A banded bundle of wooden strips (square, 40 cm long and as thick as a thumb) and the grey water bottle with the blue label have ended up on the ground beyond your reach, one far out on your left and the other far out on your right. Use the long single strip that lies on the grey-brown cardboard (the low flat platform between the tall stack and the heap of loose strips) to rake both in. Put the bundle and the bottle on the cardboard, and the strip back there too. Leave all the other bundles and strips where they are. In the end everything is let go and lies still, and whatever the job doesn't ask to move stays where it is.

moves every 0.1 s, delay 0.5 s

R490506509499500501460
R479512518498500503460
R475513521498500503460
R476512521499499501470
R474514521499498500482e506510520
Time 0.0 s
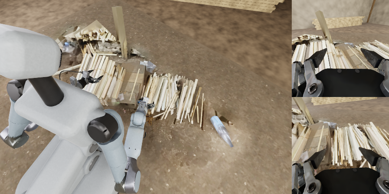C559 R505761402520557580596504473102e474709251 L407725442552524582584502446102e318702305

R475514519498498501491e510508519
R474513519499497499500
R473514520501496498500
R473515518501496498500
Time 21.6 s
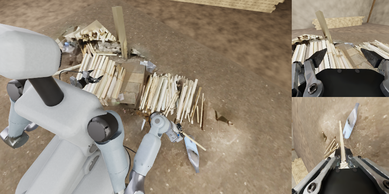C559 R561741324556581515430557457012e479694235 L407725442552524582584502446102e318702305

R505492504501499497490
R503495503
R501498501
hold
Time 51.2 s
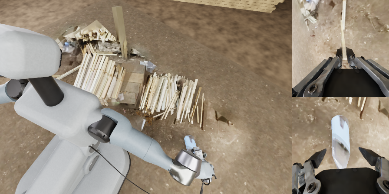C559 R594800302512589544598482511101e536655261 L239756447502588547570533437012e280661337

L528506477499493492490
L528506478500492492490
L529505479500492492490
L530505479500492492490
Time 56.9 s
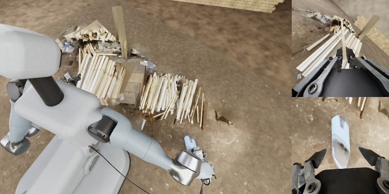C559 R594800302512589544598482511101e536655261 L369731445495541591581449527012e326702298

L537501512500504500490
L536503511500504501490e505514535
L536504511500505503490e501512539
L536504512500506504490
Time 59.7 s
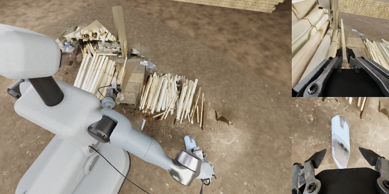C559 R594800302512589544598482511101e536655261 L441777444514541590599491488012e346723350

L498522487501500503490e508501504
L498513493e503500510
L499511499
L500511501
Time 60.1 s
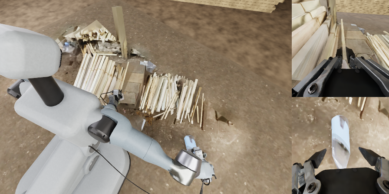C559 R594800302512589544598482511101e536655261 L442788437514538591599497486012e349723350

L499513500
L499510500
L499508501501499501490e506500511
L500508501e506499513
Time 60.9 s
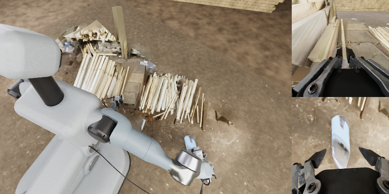C559 R594800302512589544598482511101e536655261 L441798433513538592599498487012e353724351

hold
hold
hold
hold
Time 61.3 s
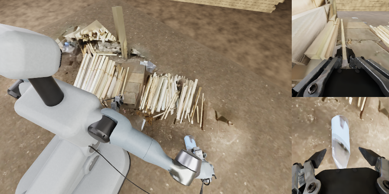C559 R594800302512589544598482511101e536655261 L442800433513537592599499487012e355724353

hold
L499501501500500500515
L499500501500500500515
L499500501500500500513
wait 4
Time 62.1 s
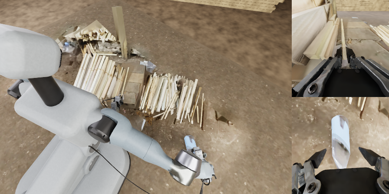C559 R594800302512589544598482511101e536655261 L442800433513538592599499487023e355724353

L499477494500501499500
L497454488499503499500
L497442498500503498500
L498441512500502497500
L493443524501500497500
L490443528501499497500e480493505
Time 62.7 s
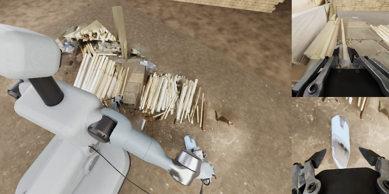C559 R594800302512589544598482511101e536655261 L440795433513538592599500486025e350723354

L485447531e481493503
L480450532501498498500
L475454533502498499500
L475455533501498499500
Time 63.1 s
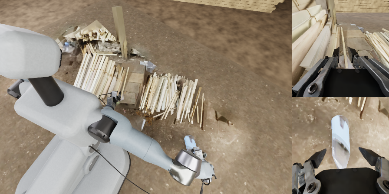C559 R594800302512589544598482511101e536655261 L438776436516538591599499483025e340720357

L472458534501498500511
L471461533502498500511e481490505
L471471528501498500518e483491500
L471482523500498500512
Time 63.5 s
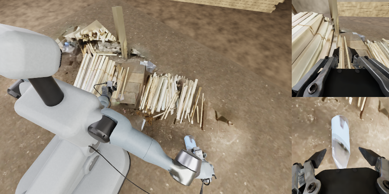C559 R594800302512589544598482511101e536655261 L431758449515537592599498485025e331717360

L473485520500498501508
L471489519499498502509
L470492519499498502508
L469493520499498502506
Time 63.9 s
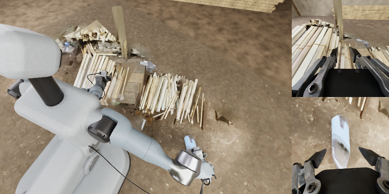C559 R594800302512589544598482511101e536655261 L418743463512537592599499488041e323712365

L470495519499498502500
L469495519499497502500e488491498
L468497518498497503500e489492497
L467499518498497502500
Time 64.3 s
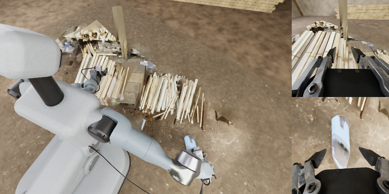C559 R594800302512589544598482511101e536655261 L408739470509538592599501490051e317708366

L466499518498498502500
L466500517498498503500
L465500518498497503500
L465501518498497502500
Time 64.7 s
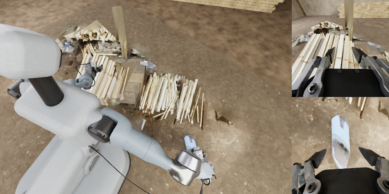C559 R594800302512589544598482511101e536655261 L395737479505541591600503493053e310702368

L465500518498497502500
L465501517498497502500
L465501516497497502500e491491498
L464502516497497503500e492492498
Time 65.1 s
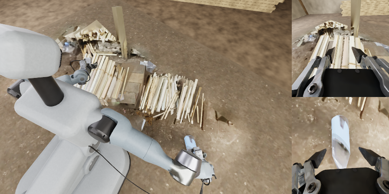C559 R594800302512589544598482511101e536655261 L382737486501543590600506496053e305697369

L464501516498497502500
L463502516497498502500
L463503515497498502500
L462503515497497502500
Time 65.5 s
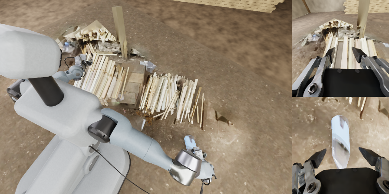C559 R594800302512589544598482511101e536655261 L369737493497546589600508499053e301692369

L462506513497497502500
L463505513497497502500
L463510511496497501500
L463512510495497501500
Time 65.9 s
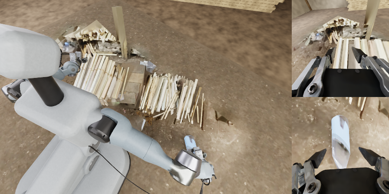C559 R594800302512589544598482511101e536655261 L358736498495549587600510500053e297688370

L462514508495497501500
L465518505495498501500
L467525502494499501500
L468527500494498500500
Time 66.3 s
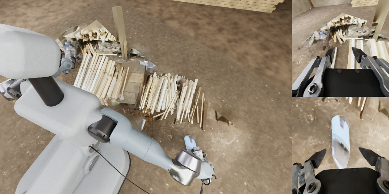C559 R594800302512589544598482511101e536655261 L343739504491554584599511503053e294682371

L472530497494499500500
L476533494493500500500
L478535493493500500500
L481535492493500499500
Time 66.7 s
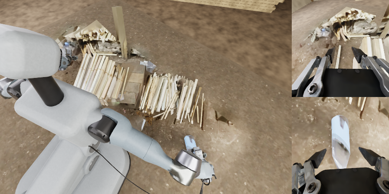C559 R594800302512589544598482511101e536655261 L332745506490559580599511504053e292680371

L483536490494500499500
L485535489494501499500
L487536488494501499500
L487536488494501500500
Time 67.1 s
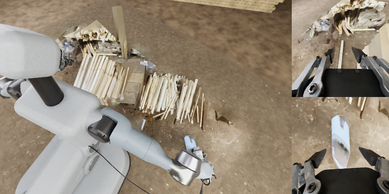C559 R594800302512589544598482511101e536655261 L324757505491566575599511503053e292679371

L489537487494501499500
L490536486495501499500
L491536486495501499500
L492536485495501499500
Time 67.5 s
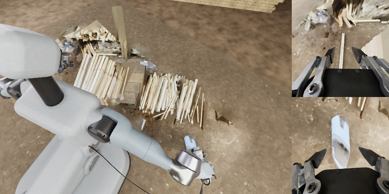C559 R594800302512589544598482511101e536655261 L319770501494572570600508500053e293680371

L492536486496501500500
L493536486496501500500
L494534486496501499500
L494521492
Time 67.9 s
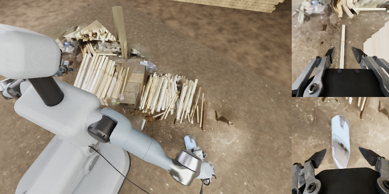C559 R594800302512589544598482511101e536655261 L316784496497576564600506497053e294683371

L494518494498500500500
L497518495498501500500
L497519494
L497515495499500500500
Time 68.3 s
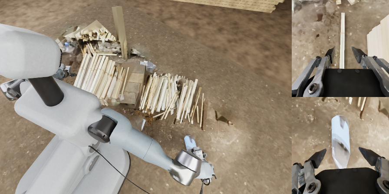C559 R594800302512589544598482511101e536655261 L315797491500580560600504494053e297687372

L498512496
L497510497499500500500
L498509497
L498508497499501500500
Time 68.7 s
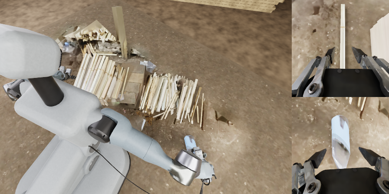C559 R594800302512589544598482511101e536655261 L314804488501581558600504493053e300689372

L498509497
L497508497
L498506497
L499503498
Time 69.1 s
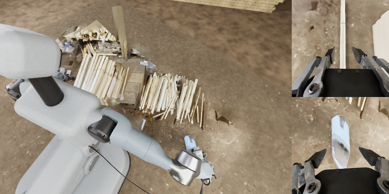C559 R594800302512589544598482511101e536655261 L314807488501582558600503493053e301691373

hold
hold
R499509502 L500509503
R498517505 L501516507
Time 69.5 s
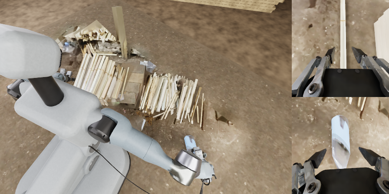C559 R594800302512589544598482511101e536655261 L313809487502582557600503492053e302692373

R498524510 L501520510
R502524512 L498520512
R506522513 L497518511
R507521512 L496516509
R507517509 L496512507
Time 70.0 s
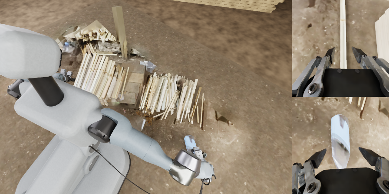C559 R593803303511589544598482512101e536659262 L314812488503582557600503492053e305694375

R506513507 L496510506
R505508504 L497507504
R503505503 L498505502
R501503501500499499460 L498503500499500500460
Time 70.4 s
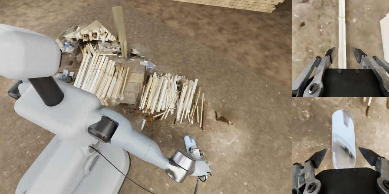C559 R594813308511589544598482512101e533669265 L315819493503582557600503492053e313698381

R500501501500499500460 L499502499499500500460
R500500500500500500460 L498501499500500501460
R499501500500500500460 L499501499500500501476
R499501500500500500460 L500501499500500500480
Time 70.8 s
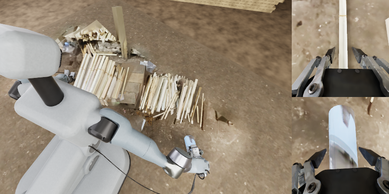C559 R595817310512589544598482511101e532676268 L314822495502582557600503492053e318699384

R500501500500500500460 L501501499500500500480
L501501499500500500481
R499477501501499502490 L501477500
R499454503501499503490 L500454501499501499490
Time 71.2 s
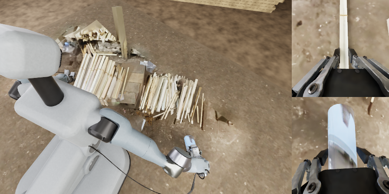C559 R595817310512589545598481512082e532677268 L314822495502582557600503492021e318700385

R493450516502500504490 L502437510502501499490
R478463534504501506490 L508437514503501500490
R474484528503500506490 L512464508
R489494511 L507485505
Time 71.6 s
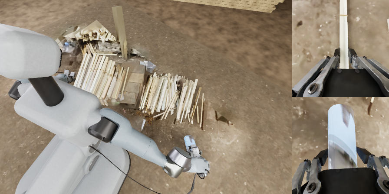C559 R595811310510589545598483512081e533670266 L313818494501583556600503493020e313696382

hold
hold
L499499502
L499499502
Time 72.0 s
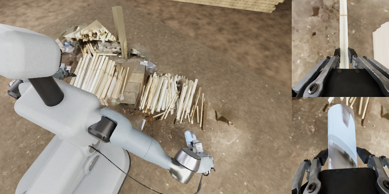C559 R590799318506588548599488511081e537658263 L314799498502582558600503492020e303690378

L499499501
hold
hold
R499499503 L502485506501499500490
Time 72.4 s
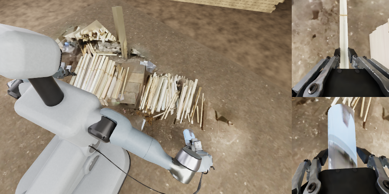C559 R590799318505588547599488511081e537656263 L315799497502582557600503492021e302688378

R497498505 L504471510502498501490
R497498507501500501490 L508462515503499501490
R498498505 L509476509
R496498507 L509477509502500500490
R494497510501500501490 L509472510503499501490
R492495513502501501490 L511464515504499500490e492485505
R495496508 L509476510e493486506
R494497509501500501490 L508476510502500501490
